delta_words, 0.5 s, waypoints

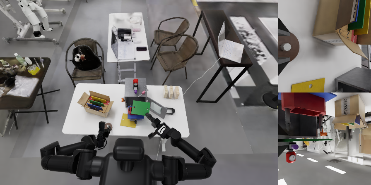R 97 1156 545, -68 -3 73, 2 -100 -2, 5. L -263 1304 489, 5 65 76, 100 0 -6, 40. Camera 1380, 2 83 56, 100 -2 0

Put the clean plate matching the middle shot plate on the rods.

R left 26 down 2 away 26 ccw 5 tipright 1 close 5 L right 0 tipaway 0
